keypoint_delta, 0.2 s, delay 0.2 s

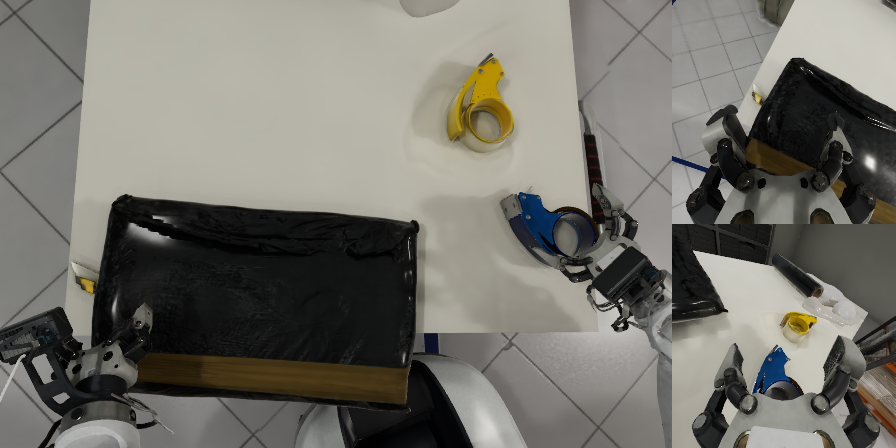R 379 730 153, -71 8 70, 63 -39 67, 116. L -244 717 13, -23 58 78, 91 -15 38, 104. Camera 864, 7 98 18, 100 -7 0

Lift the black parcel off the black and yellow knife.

R479515469501503489472475482 L487493517484519491506523471
